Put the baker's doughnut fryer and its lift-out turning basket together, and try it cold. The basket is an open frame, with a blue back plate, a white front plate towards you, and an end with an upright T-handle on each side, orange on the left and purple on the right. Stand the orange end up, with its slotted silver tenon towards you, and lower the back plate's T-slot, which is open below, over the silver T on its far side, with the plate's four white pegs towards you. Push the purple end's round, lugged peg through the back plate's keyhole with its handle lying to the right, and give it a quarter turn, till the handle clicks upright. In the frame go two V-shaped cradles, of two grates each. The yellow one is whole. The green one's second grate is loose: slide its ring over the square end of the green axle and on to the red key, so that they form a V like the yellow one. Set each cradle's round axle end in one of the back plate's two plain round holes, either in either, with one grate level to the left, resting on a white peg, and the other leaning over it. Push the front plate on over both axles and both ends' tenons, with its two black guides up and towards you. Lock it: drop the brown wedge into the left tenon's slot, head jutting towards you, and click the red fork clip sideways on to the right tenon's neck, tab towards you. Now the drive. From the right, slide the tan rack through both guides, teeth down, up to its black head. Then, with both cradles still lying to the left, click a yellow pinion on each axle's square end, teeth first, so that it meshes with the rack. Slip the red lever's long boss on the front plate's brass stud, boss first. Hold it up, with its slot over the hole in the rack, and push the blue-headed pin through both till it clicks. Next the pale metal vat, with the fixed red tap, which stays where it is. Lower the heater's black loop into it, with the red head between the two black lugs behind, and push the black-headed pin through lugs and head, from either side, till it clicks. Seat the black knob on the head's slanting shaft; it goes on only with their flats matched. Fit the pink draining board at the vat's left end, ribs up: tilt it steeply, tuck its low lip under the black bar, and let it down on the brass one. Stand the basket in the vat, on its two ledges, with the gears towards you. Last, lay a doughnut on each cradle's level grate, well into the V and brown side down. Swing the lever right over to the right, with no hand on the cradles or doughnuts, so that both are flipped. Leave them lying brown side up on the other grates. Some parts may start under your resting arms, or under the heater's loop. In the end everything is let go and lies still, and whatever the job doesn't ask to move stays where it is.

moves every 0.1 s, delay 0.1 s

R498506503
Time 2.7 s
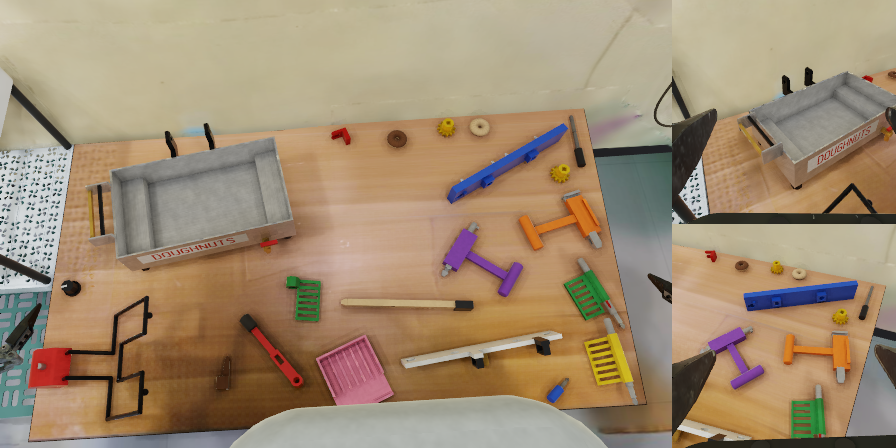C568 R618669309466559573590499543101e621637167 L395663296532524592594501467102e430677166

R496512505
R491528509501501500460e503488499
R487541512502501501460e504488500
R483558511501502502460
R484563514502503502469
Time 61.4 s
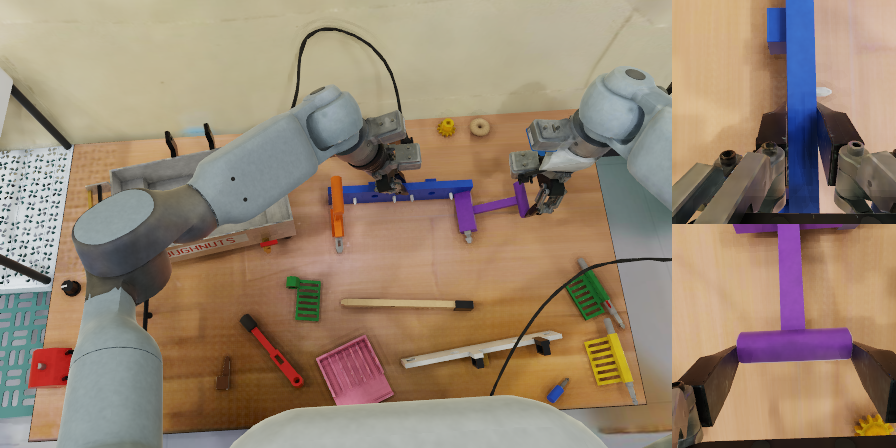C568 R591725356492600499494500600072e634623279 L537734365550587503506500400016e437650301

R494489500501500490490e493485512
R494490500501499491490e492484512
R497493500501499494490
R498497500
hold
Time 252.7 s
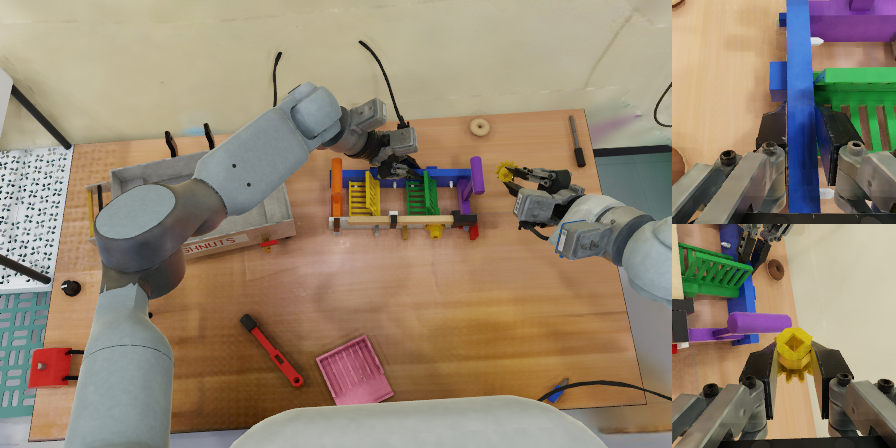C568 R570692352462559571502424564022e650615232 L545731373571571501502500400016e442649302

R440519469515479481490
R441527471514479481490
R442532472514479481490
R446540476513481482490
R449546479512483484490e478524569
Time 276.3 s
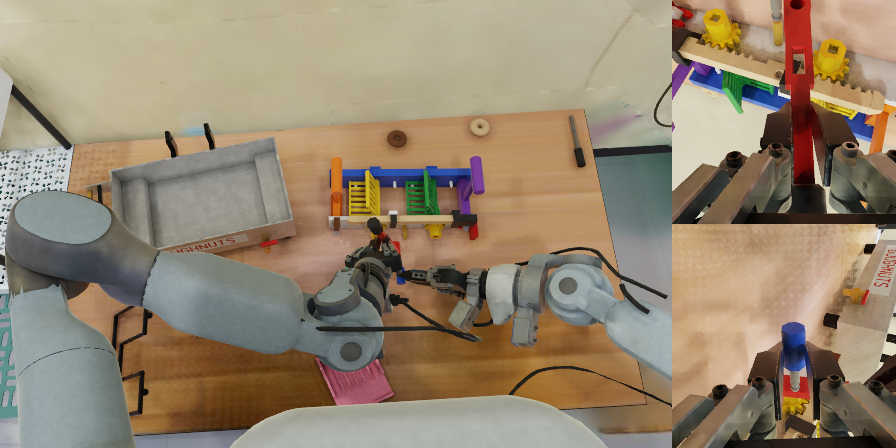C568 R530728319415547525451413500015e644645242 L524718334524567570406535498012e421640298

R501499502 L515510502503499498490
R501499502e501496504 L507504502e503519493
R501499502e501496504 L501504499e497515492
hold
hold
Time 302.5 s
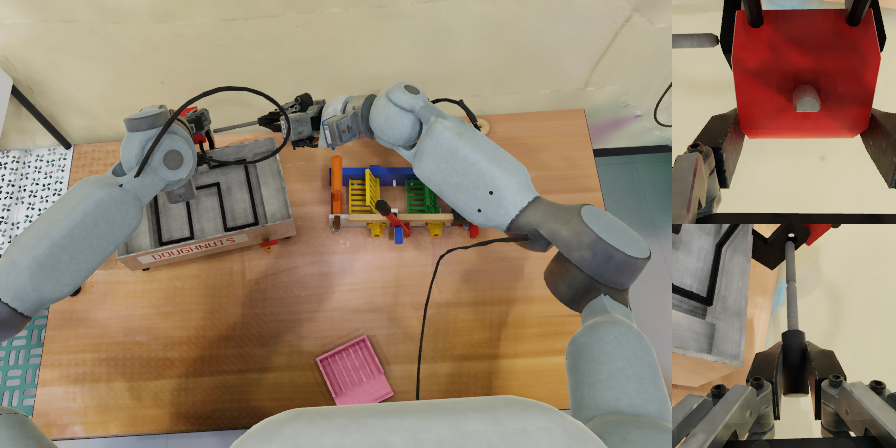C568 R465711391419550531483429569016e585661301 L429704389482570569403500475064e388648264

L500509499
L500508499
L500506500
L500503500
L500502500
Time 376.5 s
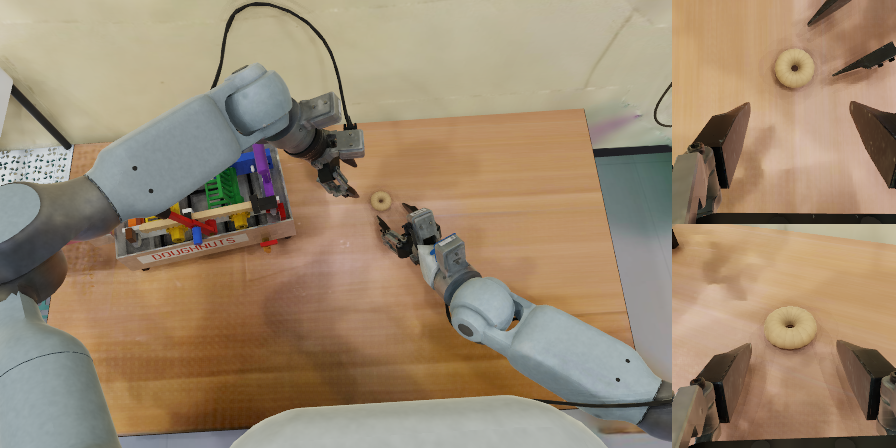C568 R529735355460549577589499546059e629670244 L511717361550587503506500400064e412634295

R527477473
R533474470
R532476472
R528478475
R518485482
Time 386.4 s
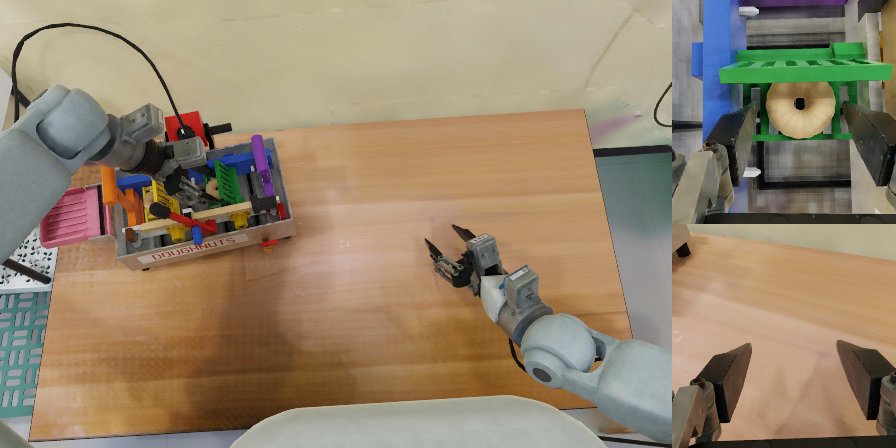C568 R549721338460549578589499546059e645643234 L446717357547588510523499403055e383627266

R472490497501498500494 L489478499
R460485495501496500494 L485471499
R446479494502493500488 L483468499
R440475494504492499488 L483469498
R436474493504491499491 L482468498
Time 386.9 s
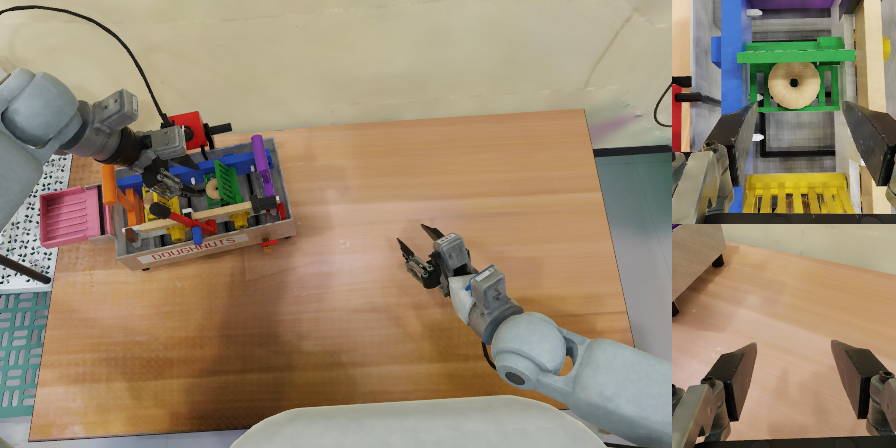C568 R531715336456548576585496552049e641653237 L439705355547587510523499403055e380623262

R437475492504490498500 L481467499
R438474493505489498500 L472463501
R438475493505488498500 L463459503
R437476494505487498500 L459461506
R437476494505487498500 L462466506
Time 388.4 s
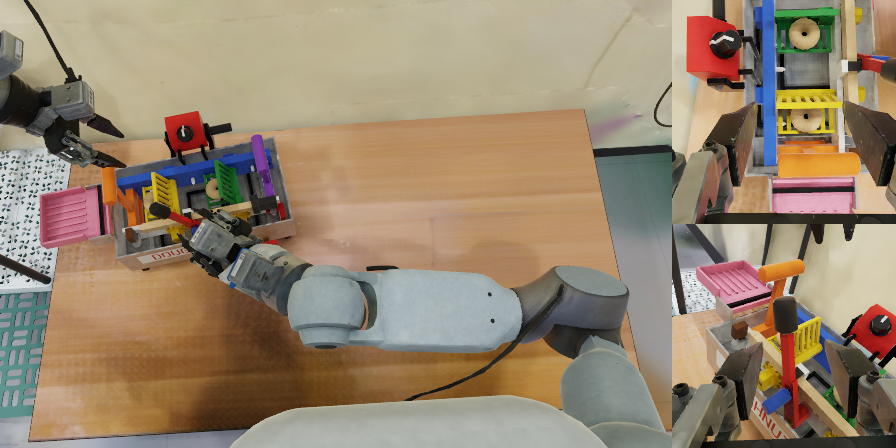C568 R440686328426539554547472584043e586675289 L417679355547587510523499403055e377612257

R492503504e495486516
R497500503 Le501494500
Le501494500
hold
hold
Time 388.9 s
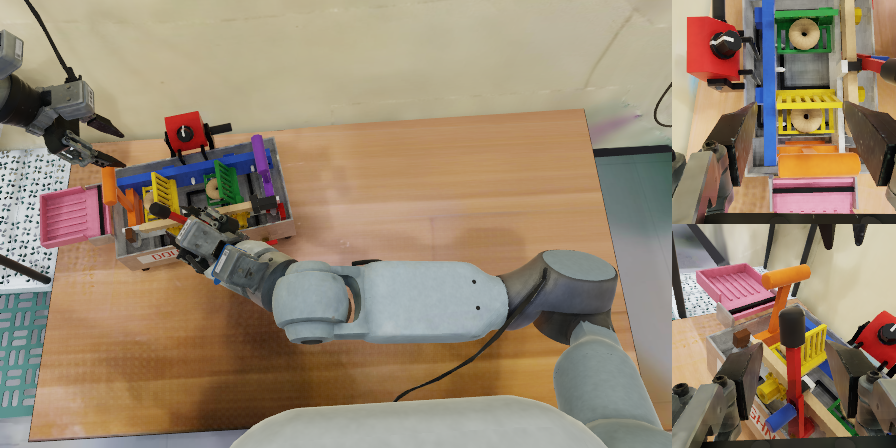C568 R437687329426540554546472584043e582672293 L417679355547588510523499403055e378611257

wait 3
R495502504
R490505508499500499500
R486508511e487486516
R485509513e486481519
R488508513
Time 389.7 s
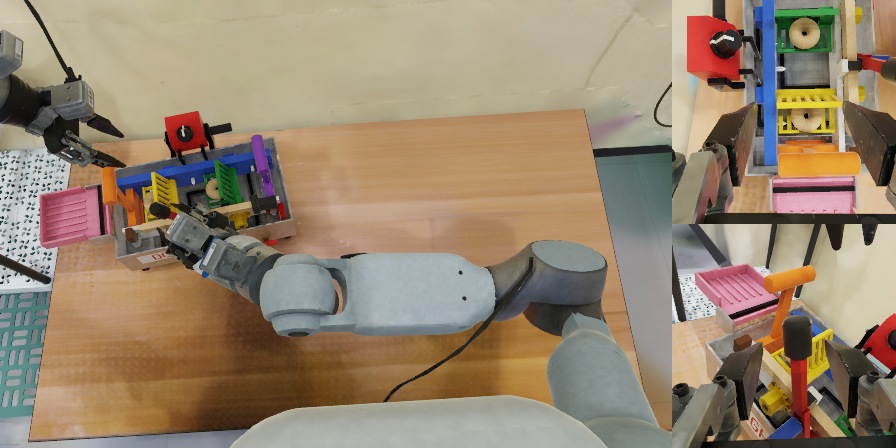C568 R432689332426541553546473585043e578670296 L416679355547588510523499403055e378611257

R491508510
R494506506e493484513
R497503504e496479515
R500500503501501499494
R500501500500501499494
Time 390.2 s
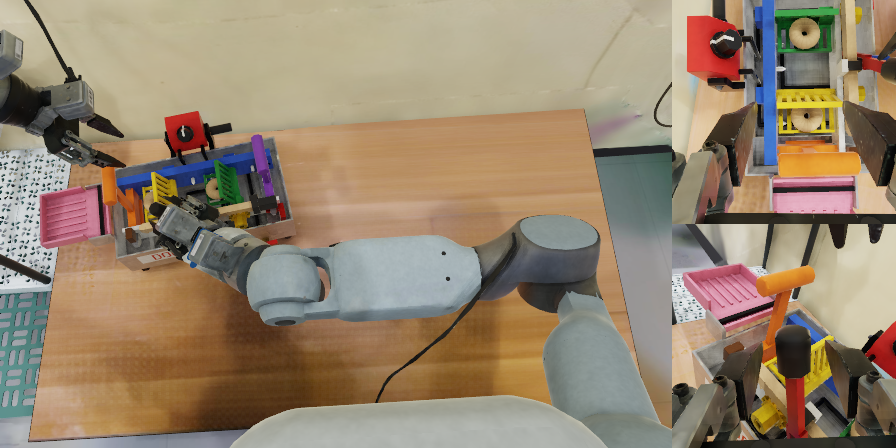C568 R428691336426541554546472584042e575662302 L416679355547588510523499403055e378611257

R500501499500500500488e499490507
R500502499500500500488e500489506
R501500501501500499488
R501501500500500500488
R501501500500500500488
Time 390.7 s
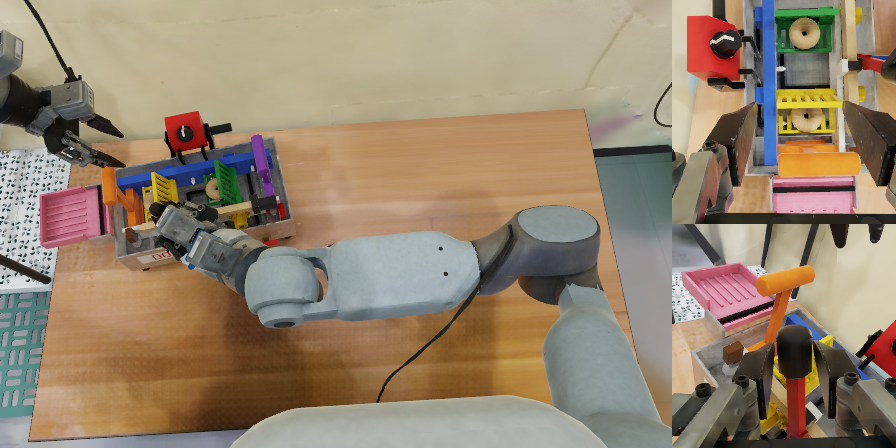C568 R428691335427541555547472584025e574660304 L416679355547588510523499403055e378611257

R501501500499500500488
R501501500499500500488
R501501500500500500494
R505500501499500503494
R509498502499500507494
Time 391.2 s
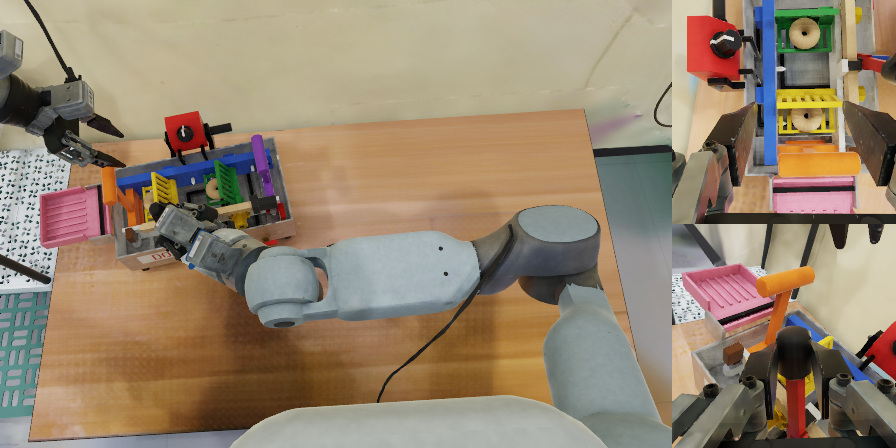C568 R428691335426540554547472584022e575660304 L416679355547588510523499403055e378611257

R513498503498500510504
R514498503498500511500e524503492
R513499502498500509500e520503492
R513500502498500509500
R515499503497500510500
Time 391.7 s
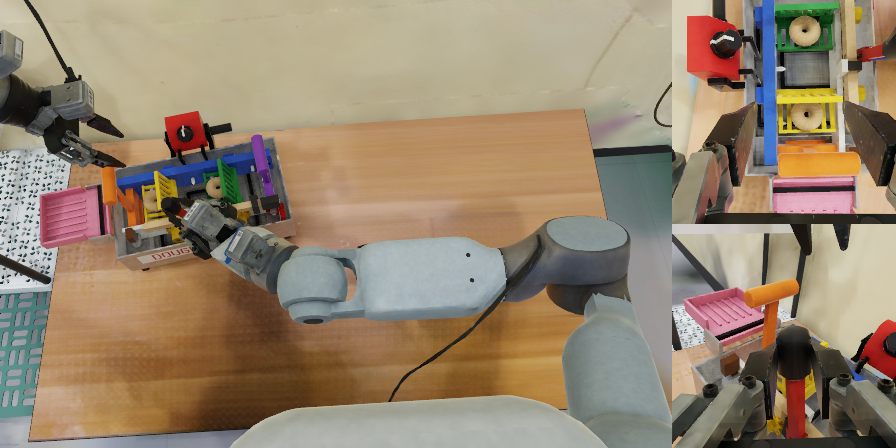C568 R433689337420528553550484585022e585662300 L416679355547588510523499403055e378611257

R514500503497500509500
R514501503498501509500
R515501503497501510500
R513502503497500509500
R513502503498500509500
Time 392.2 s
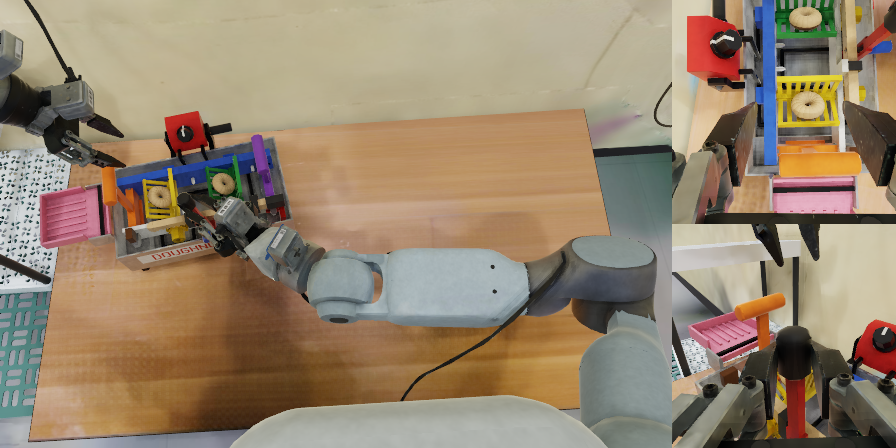C568 R440687338416516552552497585022e593665295 L416679355547588510523499403055e378611257

R513503503498500509500
R513503503497500508500
R509503502498500505500
R508503502498501505500e506509489
R509504503498501506500e506510488
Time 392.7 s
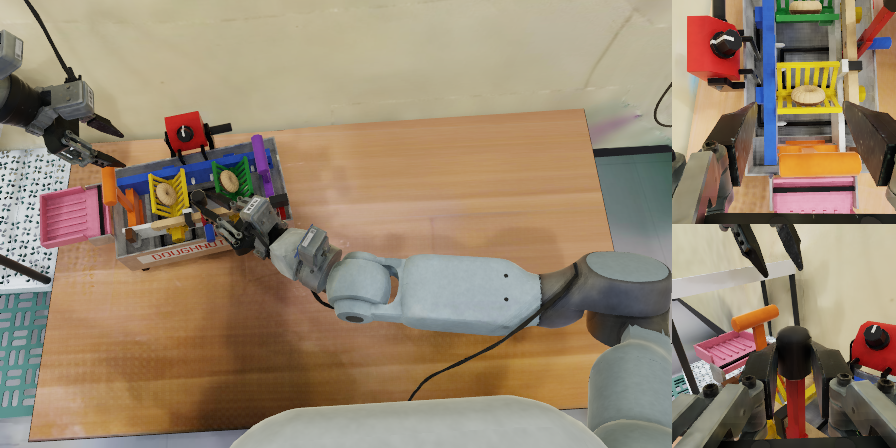C568 R445687339414505551551507585022e598668290 L416679355547588510523499403055e378611257

R510504503498500506500
R509504502499500505500
R508504502499500504500
R507504502498500504500
R507504502498501504500
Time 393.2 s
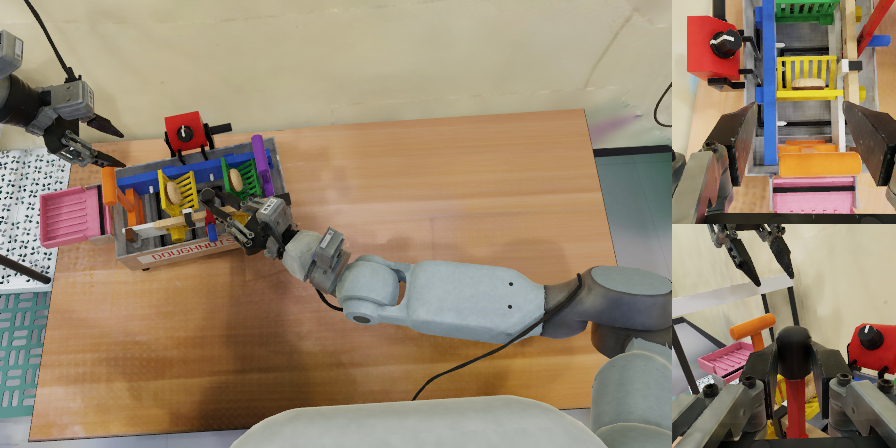C568 R448688340414498551550514585022e600671286 L416679355547588510523499403055e378611257

R507504502499501504500
R506504502499500503500
R506504502499500503500
R506504502499500503500
R506504502498500503500
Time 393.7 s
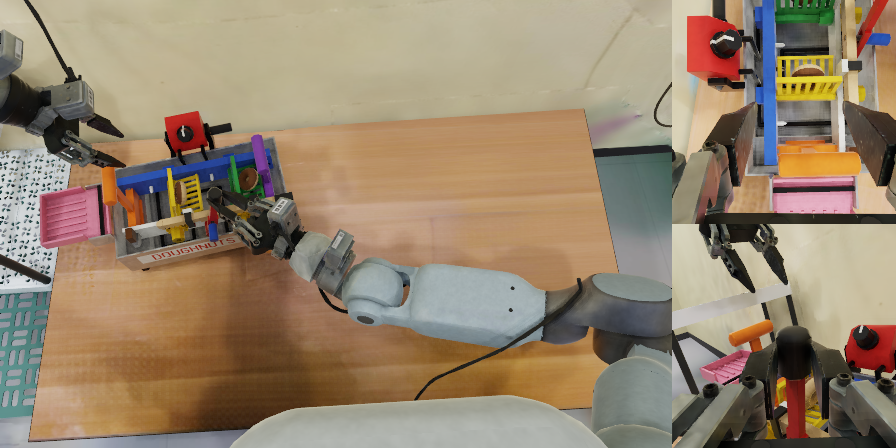C568 R451688341414492551549519585022e601672284 L416679355547588510523499403055e378611257

R505504502498500503500
R505504501499500503500
R506505501499500503500
R506505501499501503500
R506505501499501503500e500509489
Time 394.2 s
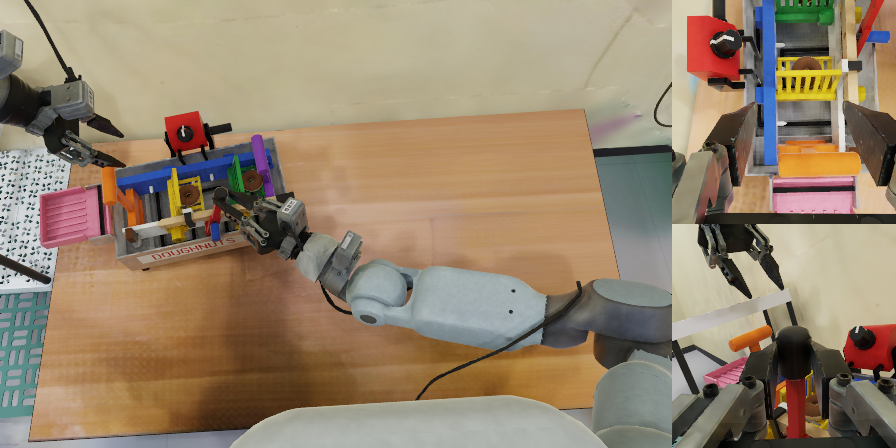C568 R453689341415488551547523585022e602674282 L416679355547588510523499403055e378611257

R505504501498500503500e500510488
R503504502
R502503501
R501503501
R501503501
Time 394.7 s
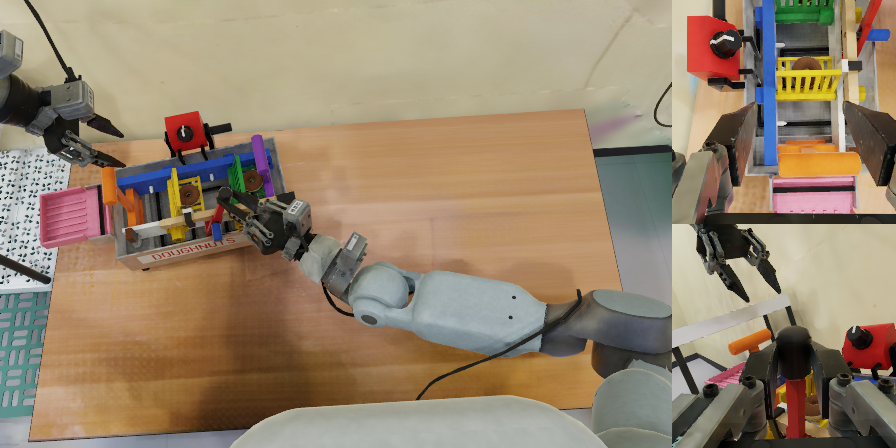C568 R454689342415485551547526584022e602676279 L416679355547588510523499403055e378611257

R501503500
R501503500
R501503500
R501503500
R501503500
R500502500
R500502500
R500502500
R500502500
R500502500500500499521
R501502500500500499521
R501499500500500500516
R501498500501500501505
R504498497
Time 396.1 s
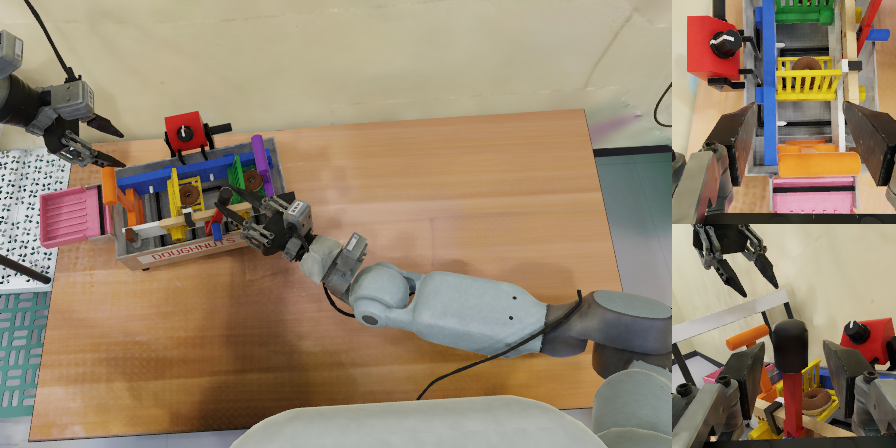C568 R454691342415487552547526584041e603676278 L416679355547588510523499403055e378611257

R508499495
R517499489
R522499484e521501478
R524490480e525498475
R523480480
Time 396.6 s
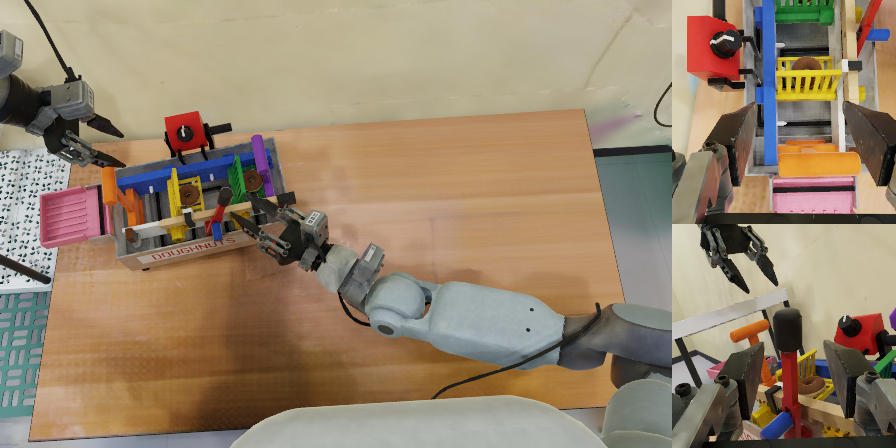C568 R462692337415487552547526584042e609675273 L416679355547588510523499403055e378611257

R520468481
R517466481
R511471486
R507480491
R503489496e504500493
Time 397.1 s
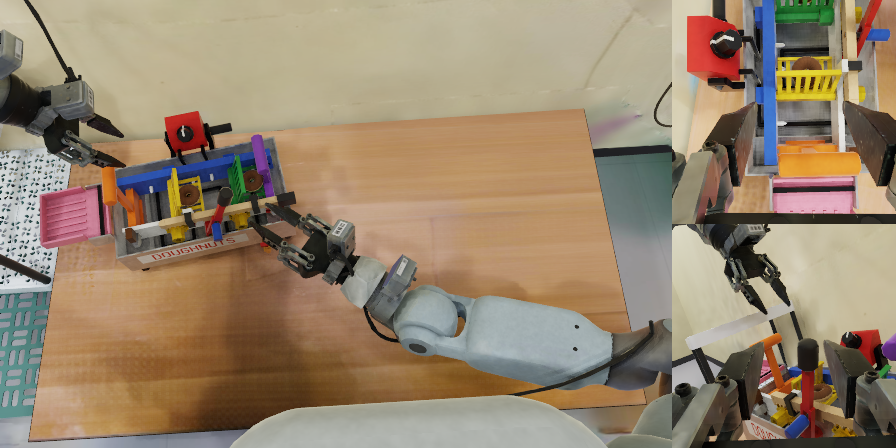C568 R471681330415486552547526584042e620670267 L416679355547588510523499403055e378611257

R501493499e501502495
R500495500
R499495500
R499495500
R500495500
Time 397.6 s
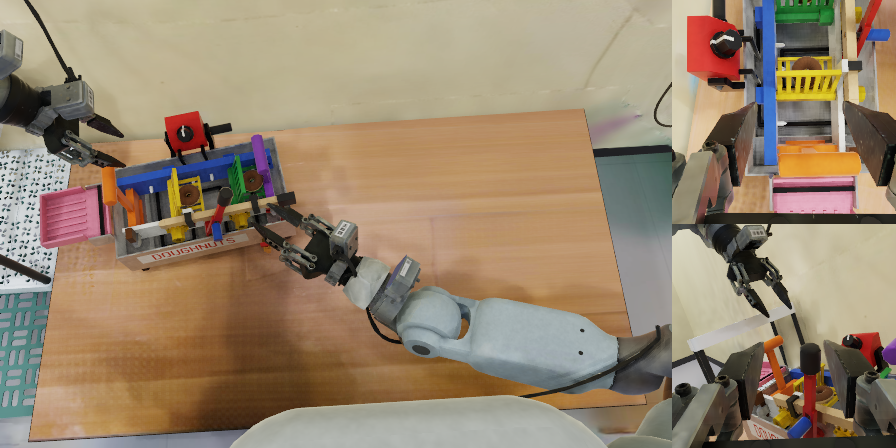C568 R472680329415487552547526584042e621670266 L416679355547588510523499403055e378611257

R500495500
R499495500
R499495500
R500496500
R500496500
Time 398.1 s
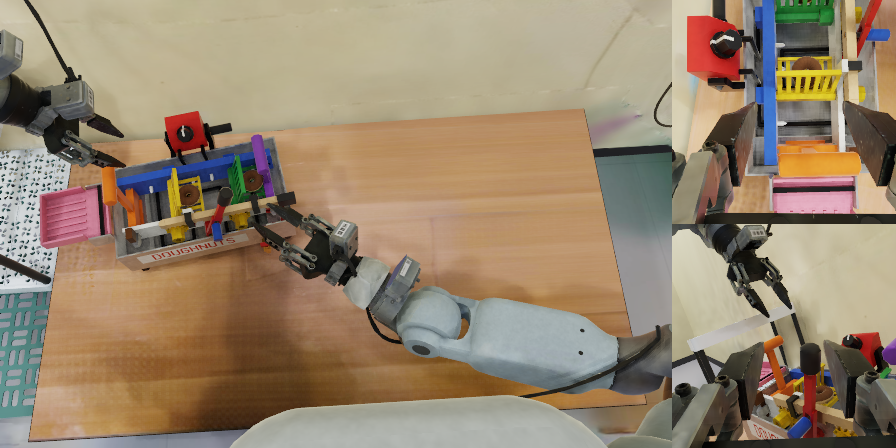C568 R472680329415487552547526584042e621670266 L416679355547588510523499403055e378611257

R499495500
R499495500
R500496500
R500496500
R500495500
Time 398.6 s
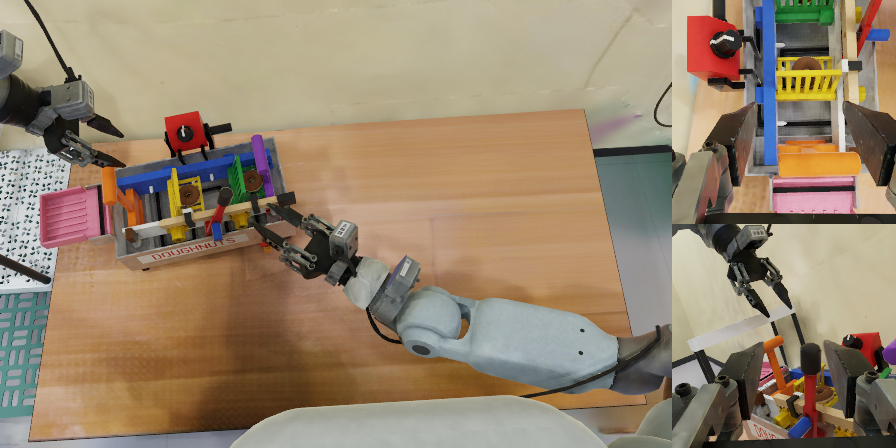C568 R472680329415487552547526584042e621670266 L416679355547588510523499403055e378611257

R499495500
R499496500
R500496500
R500495500
R499495500
R499496500
R500496500
done
